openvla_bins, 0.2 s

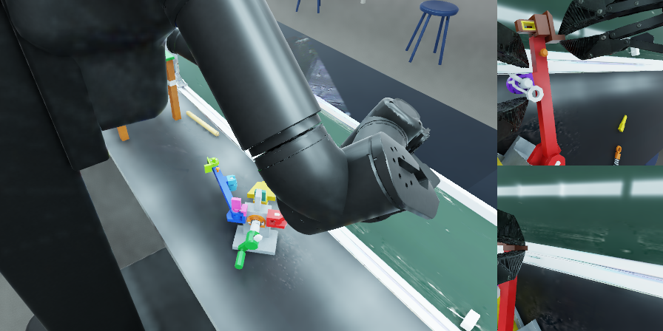R 215 55 867, -23 53 82, -73 47 -51, 6. L 138 67 893, 37 93 0, -87 35 -36, 39. Camera 717, 0 -75 -66

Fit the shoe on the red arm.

128 128 128 128 128 128 0 128 128 128 128 128 128 109
